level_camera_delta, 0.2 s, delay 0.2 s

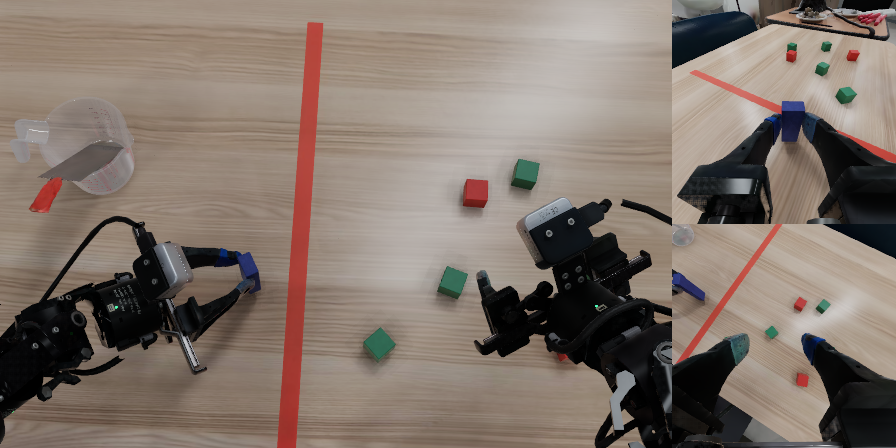R 164 740 214, -33 72 62, 88 0 47, 60. L -97 837 232, 86 30 41, 43 0 -90, 23. Camera 908, 0 95 32, 100 0 0

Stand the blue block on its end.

R500500500500500500499 L500505502502498496477
